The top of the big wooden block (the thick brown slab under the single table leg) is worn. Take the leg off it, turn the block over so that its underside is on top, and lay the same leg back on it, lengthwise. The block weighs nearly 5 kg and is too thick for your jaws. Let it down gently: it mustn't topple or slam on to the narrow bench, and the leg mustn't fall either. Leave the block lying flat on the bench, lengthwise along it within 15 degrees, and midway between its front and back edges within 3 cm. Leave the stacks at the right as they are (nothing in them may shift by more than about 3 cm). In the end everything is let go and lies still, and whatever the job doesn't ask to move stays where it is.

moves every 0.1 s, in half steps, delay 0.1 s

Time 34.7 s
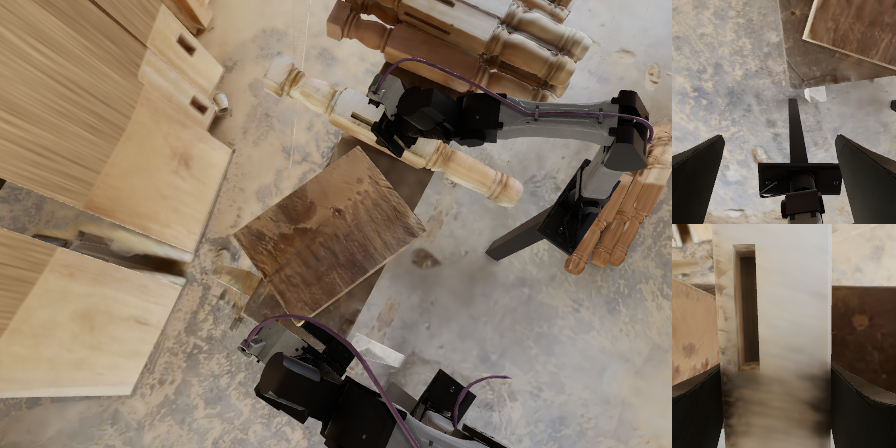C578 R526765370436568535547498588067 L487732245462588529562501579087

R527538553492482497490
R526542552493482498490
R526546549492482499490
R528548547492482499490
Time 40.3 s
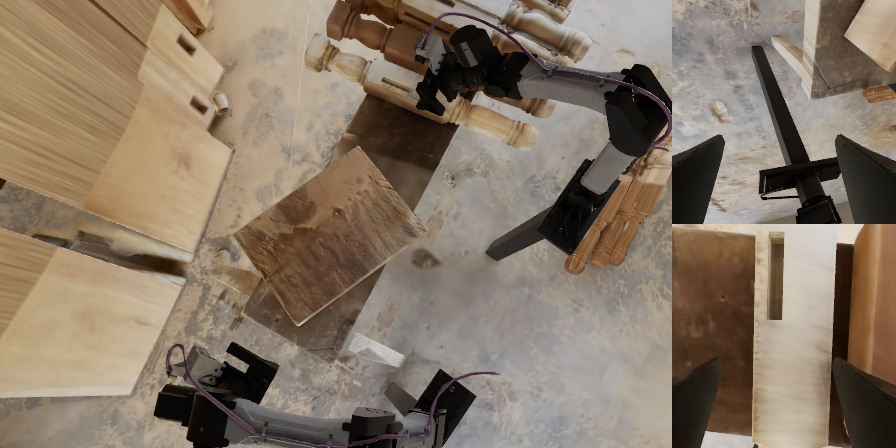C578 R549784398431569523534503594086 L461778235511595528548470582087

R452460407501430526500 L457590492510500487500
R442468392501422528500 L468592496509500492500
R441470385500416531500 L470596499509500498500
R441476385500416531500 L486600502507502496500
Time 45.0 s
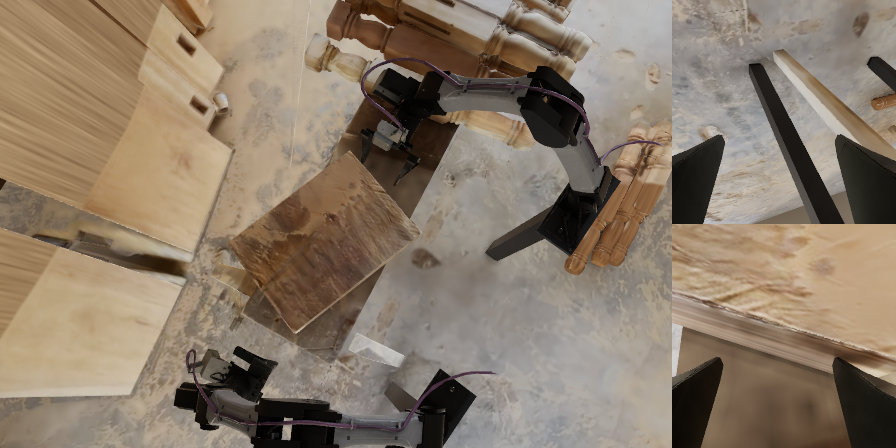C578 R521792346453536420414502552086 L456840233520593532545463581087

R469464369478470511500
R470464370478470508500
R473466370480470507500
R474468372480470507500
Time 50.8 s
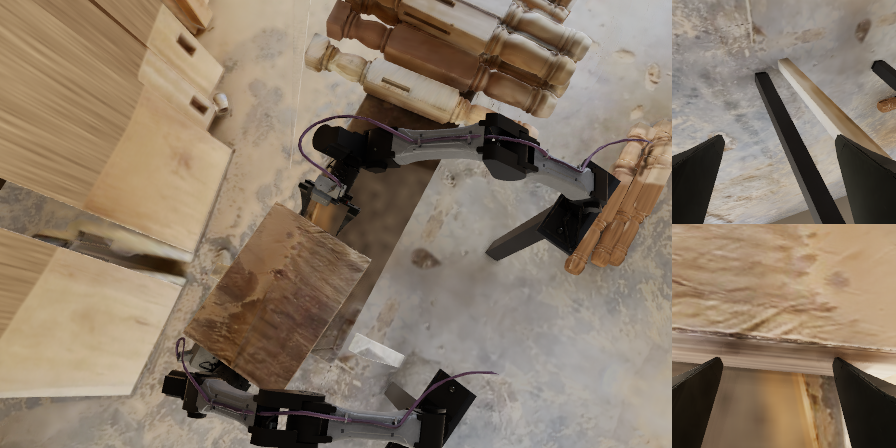C578 R489791318455533417411497546086 L449840239519593531550464579087

R500500494 L501502520499506496500
R500498494 L504502517499506496500
R500498494 L509500516
R500500494 L513498512
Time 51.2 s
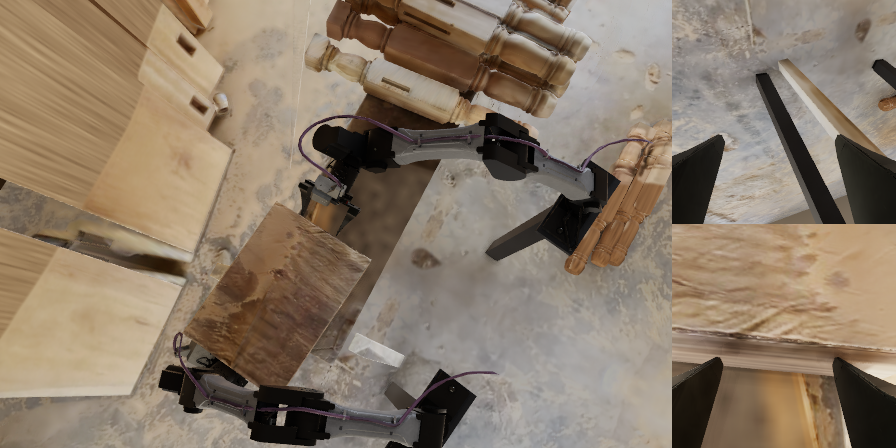C578 R489791318455533417411497546086 L447840241519593531551464578087

R500500494 L512494511
R500498494 L512490508
R500498494 L509486508
R500498494 L508482509
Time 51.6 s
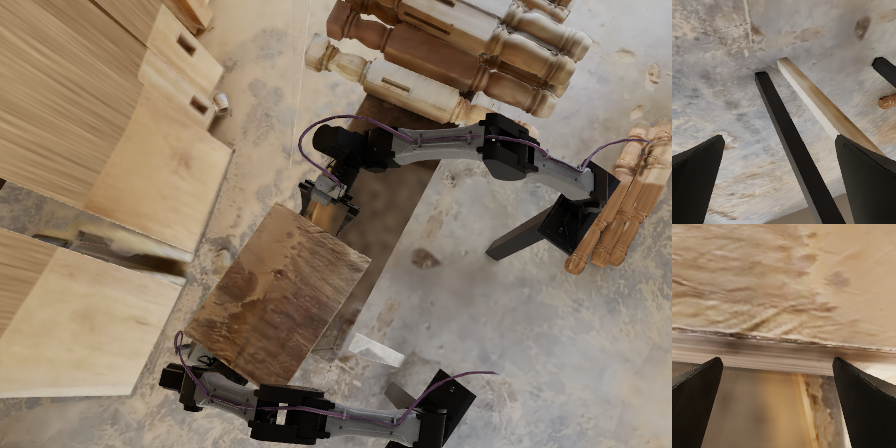C578 R489791318455533417411497546086 L448840241521593530551463578087

R500500494 L505478509
R500498494 L503476510
R500498494 L501472510
R500500494 L499468508
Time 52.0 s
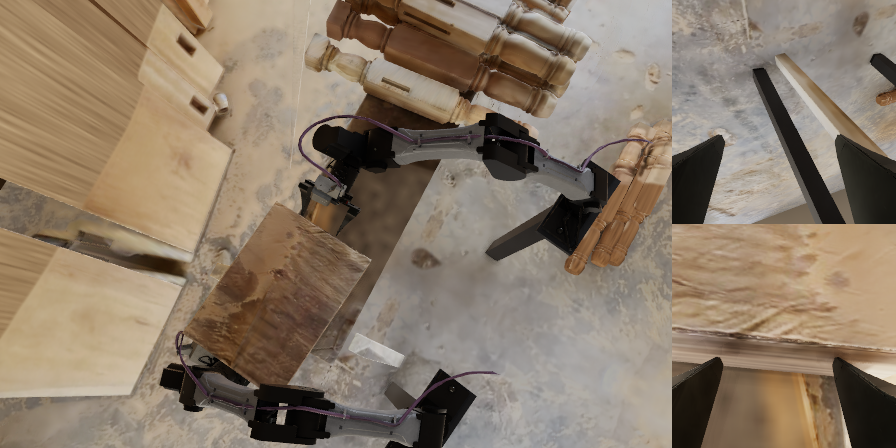C578 R489791318455533417411497546086 L449839241522593530550463578087

R500498494 L498464510
R500498494 L495460510
R500498494 L494458511
R500498494 L491454511501502507500
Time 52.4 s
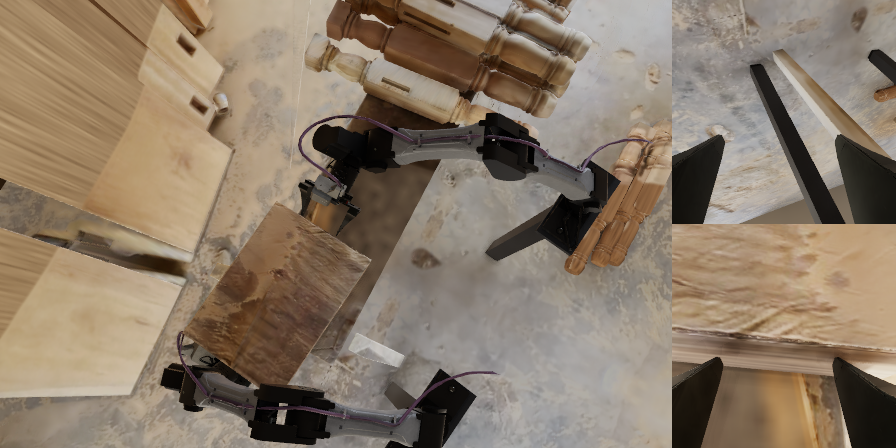C578 R489791318455533417411497546086 L451839241524592530550462578087

R500498494 L489452512501502507500
R500498494 L489452512501502507500
R500500494 L488454510501502507500
R500498494 L486458512502502509500
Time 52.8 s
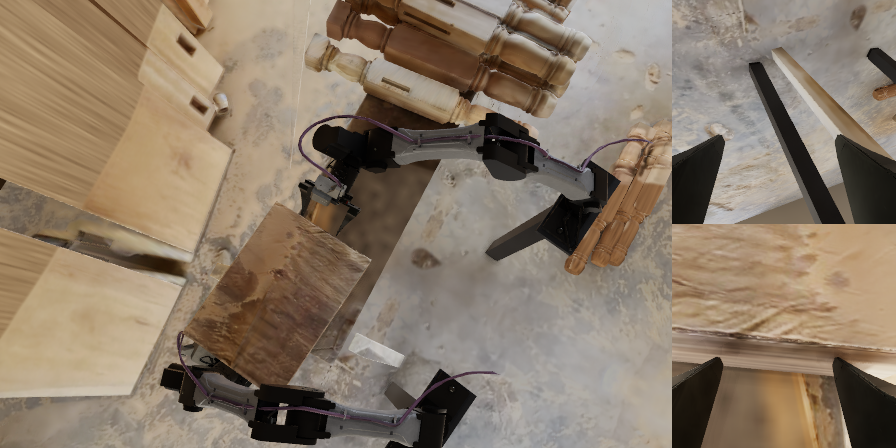C578 R489791318455533417411497546086 L451838241525592530549462578087

R500498494 L486458512502502509500
R500498494 L485458513502502509500
R500498494 L486458512502502509500
R500498494 L488464510501502507500
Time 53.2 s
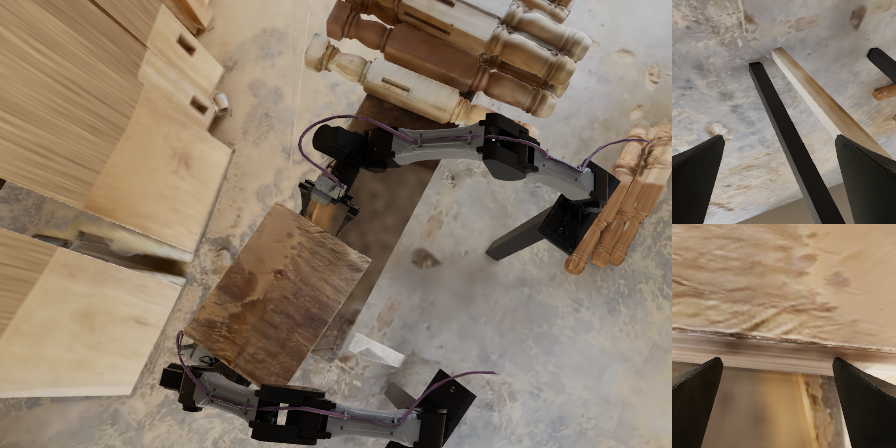C578 R489791318455533417411497546086 L450836241524593529550463578087

R500498494 L500500500500500500500
R500498494
R500498494 L500500500
R500498494 L501502502
R500498494 L501504502
R500498494 L501506502
R500498494 L501506502
R497502490501510492500 L508508522506500498500
R494504487504522483500 L517510541509502495500
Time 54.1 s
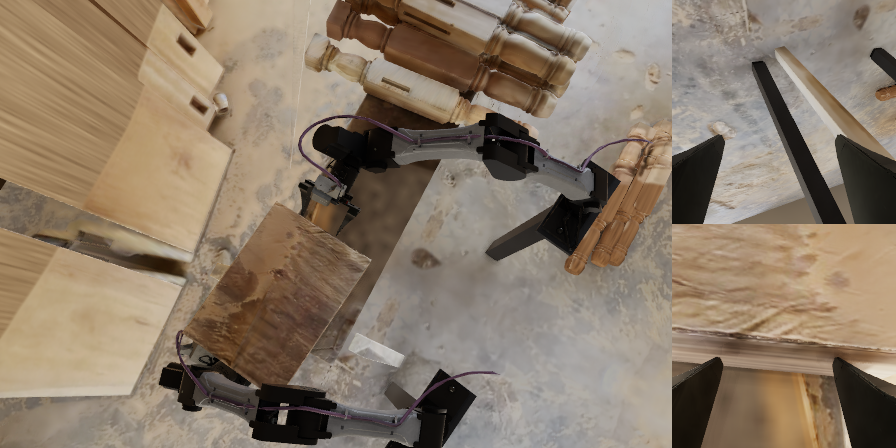C578 R489791318455533417411497546086 L450836240523593528550463578087

R493508482504522483500 L525508547510502494500
R499510477503516485500 L532506552511502491500
R503502476499508490500 L530494553513504491500
R506500474498502491500 L526482554518506493500
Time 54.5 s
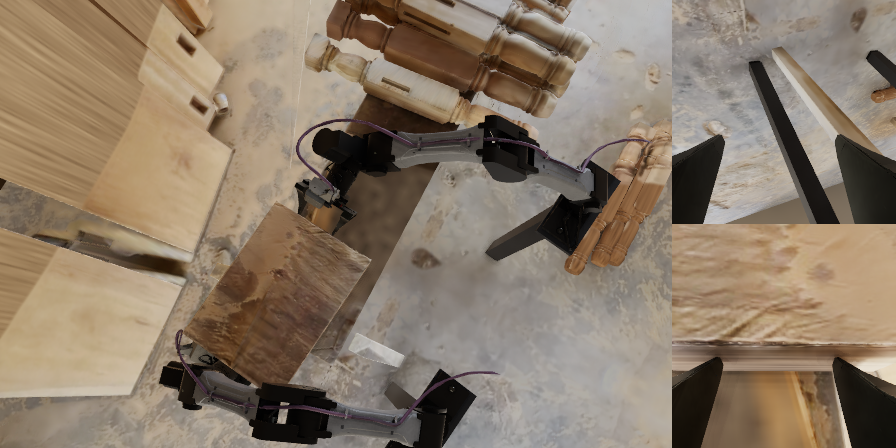C578 R486793318450537422416499554086 L451836242524593528547463580087

R505500472499502493500 L518466561523506496500
R504502468499502493500 L516448568527504498500
R504500468499502493500 L511430577531504500500
R504500470499502493500 L508412586535502501500
R504500470499502493500 L503398592539502503500
R505500469499502493500 L500382598544500505500
R504500470499502493500 L496370603548500506500
R504502470499502493500 L494356610550500509500
R504500468499502493500 L493346614553498510500
R505500469499502493500 L488336618557498511500
R505500469498502494500 L490332617556498513500
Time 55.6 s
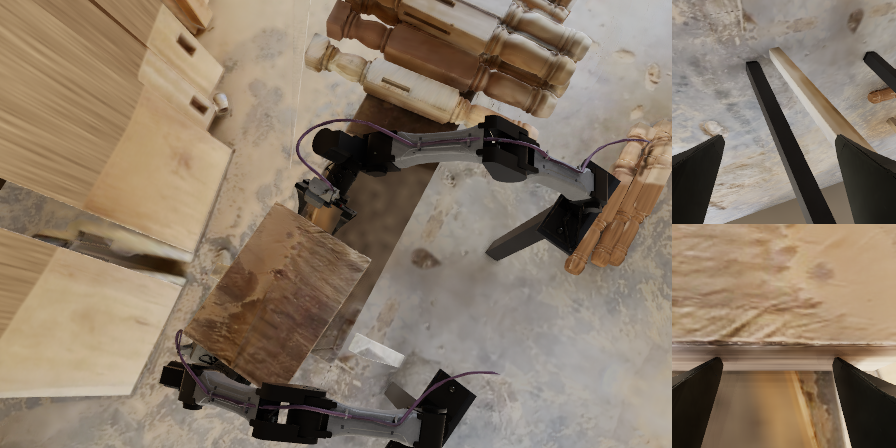C578 R486793318450537422416499554086 L451836242524593530546462580087

R502500469498502494500 L488326615554498514500
R505500469498502494500 L490322611553500513500
R505500469498502494500 L492322610550500512500
R508500472 L495318607550502512500
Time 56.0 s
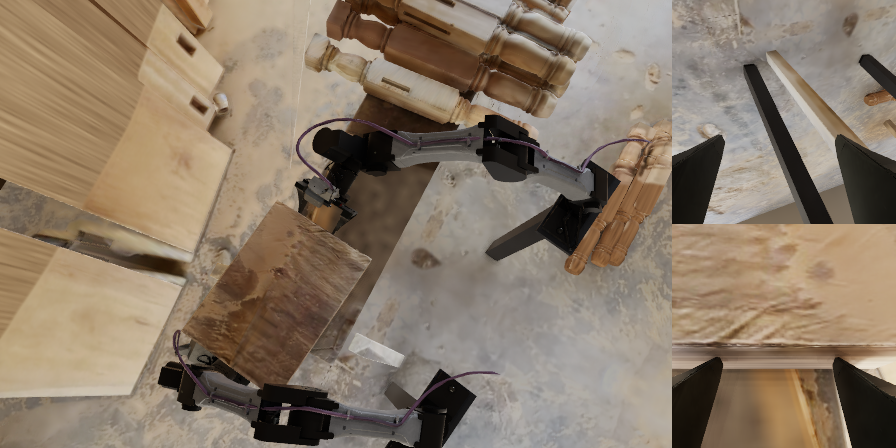C578 R486793319450537422416501554087 L450832243522592531546462580087

R509500474 L495314605549502511500
R510500475 L496306603549498514500
R500500500500500500500 L500500500500500500500
R500500500 L500500500500500500500
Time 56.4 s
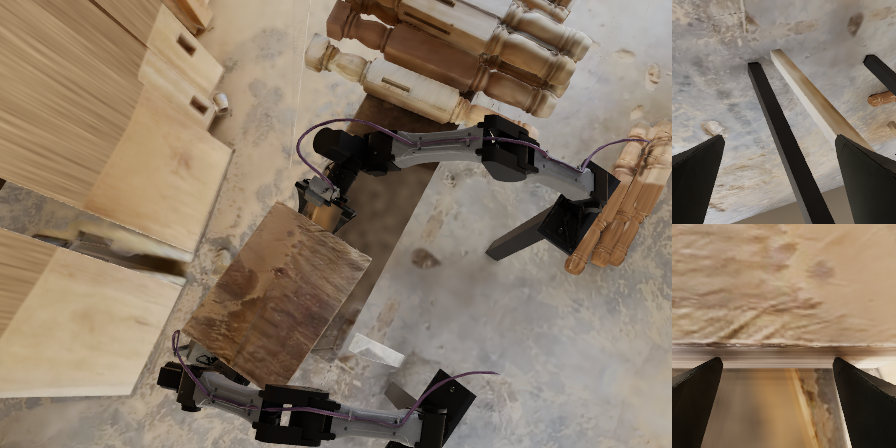C578 R486793318450536421416500554087 L451831241522593528546464581087

L498504507
L500500516510500499500
R501500504 L500490524516500500500
R502500506 L498488525517498498500
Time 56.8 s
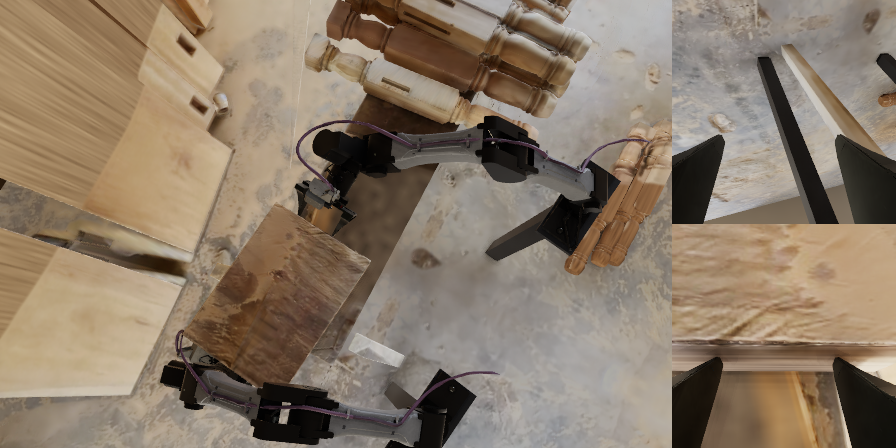C578 R486793317450536421415499553087 L450836239521595523547470583087

R501500504 L498490525517500498500
R501500504 L498492525517498498500
R501500504 L498494525517498498500
R501500504 L498496525517498498500
R501500504 L498498523517498498500
R501500504 L498498523517498498500
R501500504 L498500523517498498500
R500500506 L498502523517500498500
R500500503502502499500 L507518539525506495500
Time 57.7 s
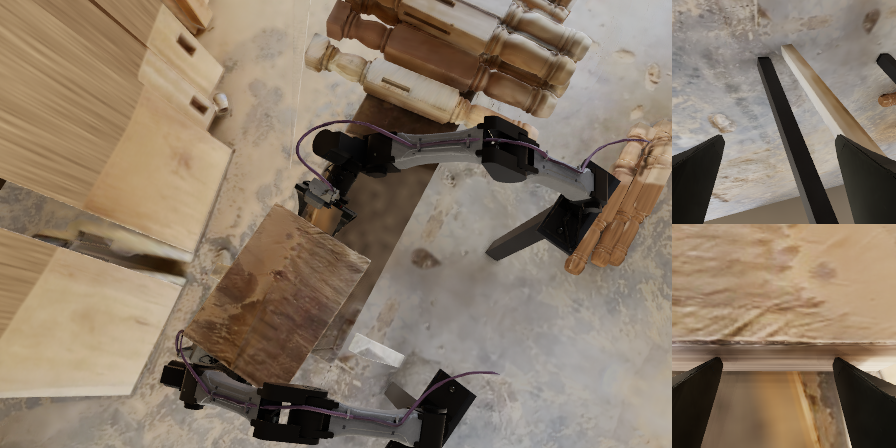C578 R486793317450536421415501553087 L450836239521595523547470583087

R499500498502504496500 L514534556533512493500
R496500498503504497500 L522530563533512490500
R493498495 L529528565531512487500
R492496494 L525516563528512489500
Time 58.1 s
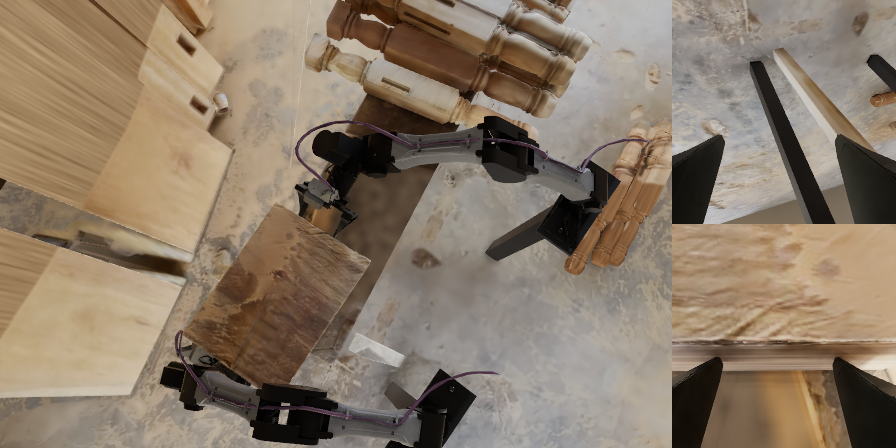C578 R487793317451537421416503554087 L451836241522593528546464581087

R492496494 L521504564528512492500
R492496491 L517486569530510495500
R491496489 L513470576534510497500
R491496489 L509452584538508499500
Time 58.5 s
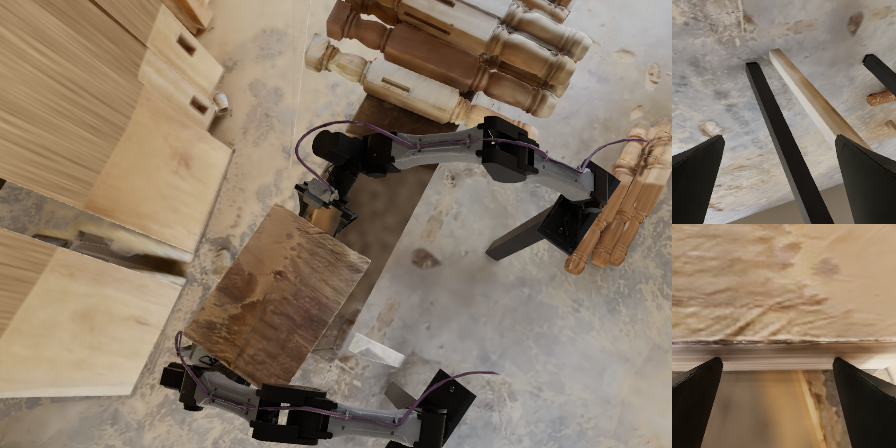C578 R487793317451537421416504554087 L451836241523593529546463581087

R491496489 L506434593543508500500
R491496489 L501418599547506502500
R491496489 L499402606551506504500
R492496491 L496390612555504506500
R491496489 L493376617559504507500
R491496489505502503500 L491368621560504509500
R491496489504502505500 L488358624560504512500
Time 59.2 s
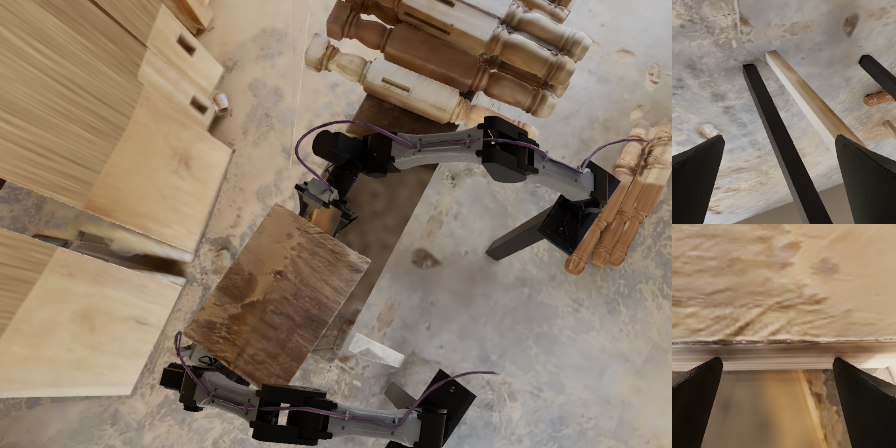C578 R487794317451537421416504554087 L451836242523592532545461580087

R491496489504502505500 L488354618557504511500
R491496489504502505500 L488348615556504513500
R492496491504502505500 L489342613556504513500
R492496491504502505500 L490334611554504514500
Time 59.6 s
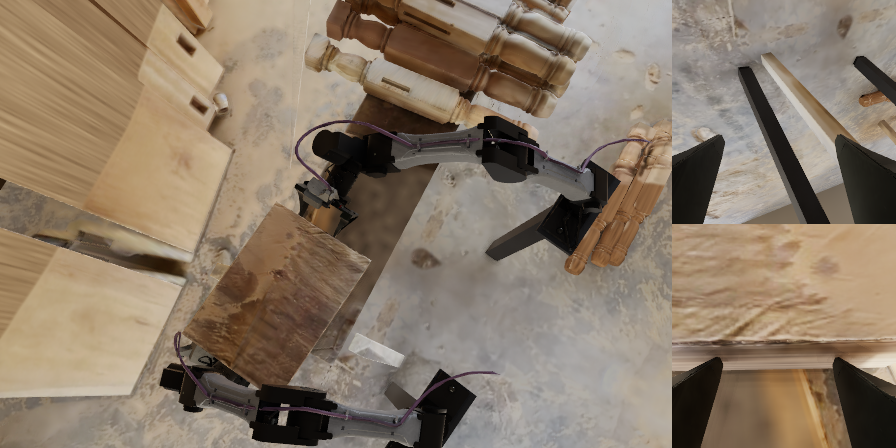C578 R487794317451537421416505555087 L451836243523591534544459580087

R495496494504502505500 L492322610551504514500
R497496497504502505500 L492312607551504514500
R499496498505500506500 L493300606551502514500
R499496498507500505500 L493296606550500515500
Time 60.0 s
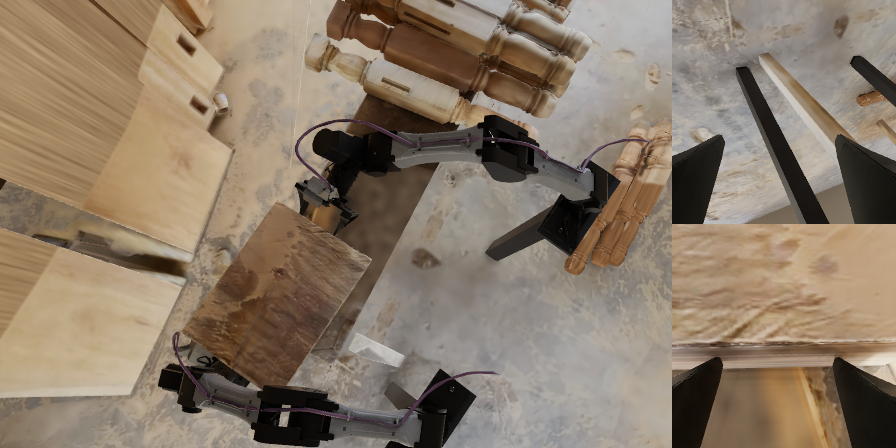C578 R487794318451537421417506555087 L451831244523591535545458579087

R500496500507500505500 L496292606548498516500
R501496502507500508500 L498290605547496518500
R504496502507500508500 L503284605548492519500
R505498503507500508500 L510280607550490518500
